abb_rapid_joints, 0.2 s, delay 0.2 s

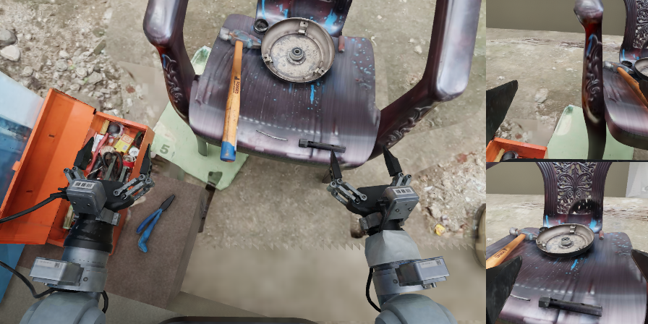R joints -100 73 30 128 17 -13 4, 427 -215 176, 96 11 -27, 10 -99 -5, 97. L joints 100 -74 -31 -127 -13 12 -3, 436 210 189, 97 -11 -22, -12 -99 1, 100. Camera 300 2 709, 19 -1 -98, 0 -100 1
T_ROB_R: MoveAbsJ [-99.8,72.7,29.7,128.0,16.9,-13.3,4.2], vmax, fine, tool0;
T_ROB_R: g_MoveTo 96.5;
T_ROB_L: MoveAbsJ [99.5,-74.1,-30.9,-127.5,-13.2,11.5,-2.9], vmax, fine, tool0;
T_ROB_L: g_MoveTo 100.1;

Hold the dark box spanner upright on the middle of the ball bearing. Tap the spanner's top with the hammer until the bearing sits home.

T_ROB_R: MoveAbsJ [-96.9,78.5,25.7,128.3,27.6,-16.8,14.9], vmax, fine, tool0;
T_ROB_R: g_MoveTo 81.9;
T_ROB_L: MoveAbsJ [92.7,-77.4,-21.3,-120.2,-12.2,8.8,-12.5], vmax, fine, tool0;
T_ROB_L: g_MoveTo 84.9;
